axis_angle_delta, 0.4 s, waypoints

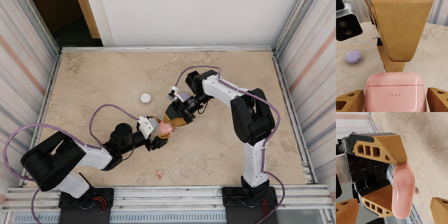R 254 -11 135, -46 77 -44, 23 -37 -90, 70. L 238 18 118, 51 -83 -23, -85 -53 2, 60. Camera -167 -7 962, 49 0 -87, -1 -100 -1

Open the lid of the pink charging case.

right position: -0.4 1.1 -1.0; rotation: 0.52 0.71 -0.48 2.9; gripper: 7.0
left position: 0.0 -0.2 1.4; rotation: -0.48 -0.79 -0.37 3.5; gripper: 1.9
